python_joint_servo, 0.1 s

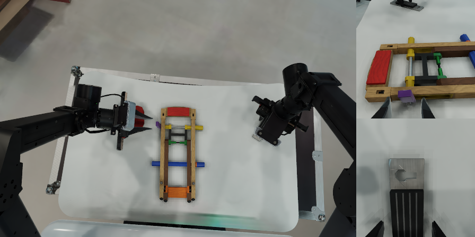R joints 2 132 94 -56 -6 -147, 401 -270 19, -14 9 -99, 51 86 1, 44. L joints -7 126 61 -2 65 69, 363 103 58, 3 -93 -37, -100 -4 0, 27. Camera 226 3 759, 22 1 -98, 7 -100 0
right.servo_j([0.036, 2.301, 1.634, -0.978, -0.100, -2.570])
right.gripper.move(0.044)
left.servo_j([-0.116, 2.203, 1.062, -0.040, 1.142, 1.196])
left.gripper.move(0.027)

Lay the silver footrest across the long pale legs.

right.servo_j([0.036, 2.314, 1.636, -0.974, -0.100, -2.565])
